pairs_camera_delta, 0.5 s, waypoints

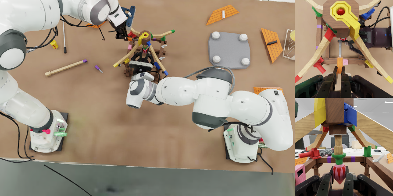R -11 -277 1248, 18 -92 35, 98 17 -5, 26. L -114 -324 1162, 25 39 89, -17 92 -35, 11. Camera 1205, 2 -35 -94

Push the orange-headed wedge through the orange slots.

R: position x=+1 y=-5 z=-15 rotation rx=+0.0 ry=+0.0 rz=-0.3 grip=-26 | L: position x=+0 y=+0 z=+0 rotation rx=-0.1 ry=-0.5 rz=-0.6 grip=-11
